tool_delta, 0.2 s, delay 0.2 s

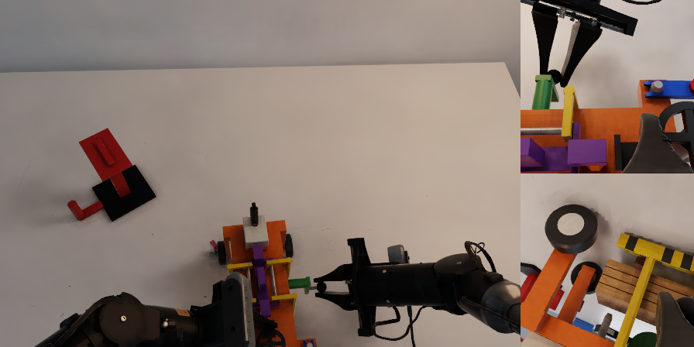R 103 742 254, -72 67 20, 8 37 -92, 16. L 12 647 145, 77 63 7, 9 0 -100, 39. Camera 813, 0 84 54, 100 0 0

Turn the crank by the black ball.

R498478500500500500484 L500500500500500500461
